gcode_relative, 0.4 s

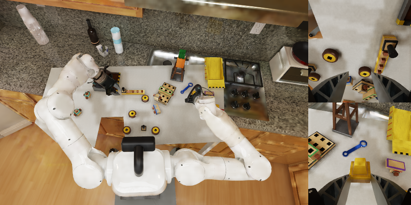R 425 -325 168, 67 -7 -74, 7 -99 15, 31. L 481 141 146, -2 -50 -87, 100 1 -3, 36. Camera -117 -39 1085, 48 -3 -88, -3 -100 2

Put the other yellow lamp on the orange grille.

T1 G91 G1 X0.9 Y-48.4 Z3.1 A1.9 B-6.0 C-4.9 S0.0
T2 G91 G1 X0.0 Y0.0 Z0.0 A0.0 B0.0 C0.0 S37.1
